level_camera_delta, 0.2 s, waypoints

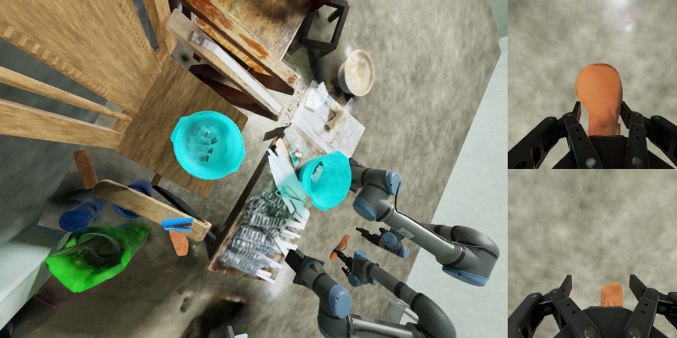R 1290 886 -690, 0 100 0, 72 0 -69, 88. L 1138 954 -874, 1 100 0, -62 1 78, 61. Camera 1202, 40 91 -14, 92 -40 0

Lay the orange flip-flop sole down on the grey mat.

R501500500500500500500 L539505580500498501459
